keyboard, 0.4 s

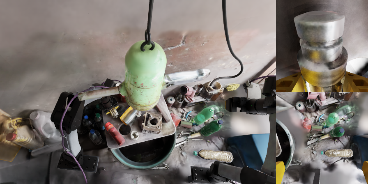R 482 633 328, 3 89 46, 100 0 -7, 93. L -148 926 444, 16 99 0, 82 -14 55, 41. Camera 947, 2 85 53, 100 -2 0

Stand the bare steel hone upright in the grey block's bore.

L> x41
